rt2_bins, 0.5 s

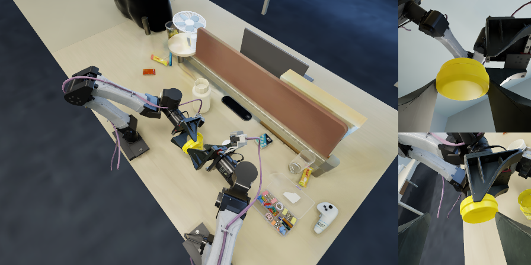R 154 -40 275, 3 100 1, 78 -1 -62, 86. L 151 15 222, 2 -98 -18, 57 -14 81, 64. Camera -23 -273 877, 30 41 -86, 79 -61 -1

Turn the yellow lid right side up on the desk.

0 126 121 128 128 129 128 0 142 162 100 198 141 153 187
